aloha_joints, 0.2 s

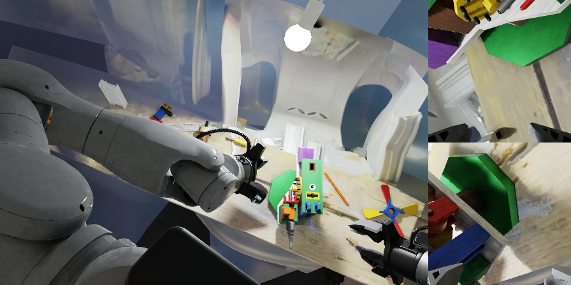R joints -90 -41 69 -91 139 54 -44, 313 -186 145, 4 64 -77, -45 -68 -58, 54. L joints 59 -38 -6 -121 15 55 -18, 312 77 156, 49 -21 -85, -85 9 -51, 34. Camera 78 26 972, 27 19 -94, 59 -81 0
[1.023, -0.657, -0.099, -2.112, 0.265, 0.963, -0.322, 0.44, -1.569, -0.719, 1.196, -1.589, 2.430, 0.943, -0.775, 0.68]

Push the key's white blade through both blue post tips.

[1.444, -0.585, -0.388, -2.142, 0.096, 0.922, 0.024, 0.36, -1.847, -0.738, 1.339, -1.786, 1.962, 0.899, -0.429, 0.69]
